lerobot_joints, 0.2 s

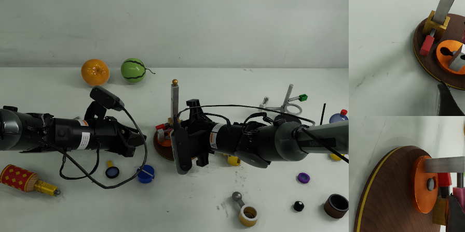R joints 26 131 -77 -39 -23 -50, 497 11 51, 65 60 -47, 47 17 87, 10. L joints -7 120 -68 83 -38 -61, 469 100 56, 49 -68 -55, -74 -65 15, 24. Camera 18 28 527, 74 -2 -67, -1 -100 1
{"right_j1.pos": 25.9, "right_j2.pos": 130.5, "right_j3.pos": -77.4, "right_j4.pos": -39.3, "right_j5.pos": -23.5, "right_j6.pos": -50.3, "right_grip.pos": 10, "left_j1.pos": -7.2, "left_j2.pos": 120.1, "left_j3.pos": -68.0, "left_j4.pos": 83.2, "left_j5.pos": -37.6, "left_j6.pos": -61.5, "left_grip.pos": 24}

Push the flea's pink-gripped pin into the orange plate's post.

{"right_j1.pos": 26.2, "right_j2.pos": 130.4, "right_j3.pos": -77.4, "right_j4.pos": -37.8, "right_j5.pos": -22.8, "right_j6.pos": -51.1, "right_grip.pos": 8, "left_j1.pos": -7.2, "left_j2.pos": 120.1, "left_j3.pos": -68.0, "left_j4.pos": 83.2, "left_j5.pos": -37.6, "left_j6.pos": -61.5, "left_grip.pos": 24}
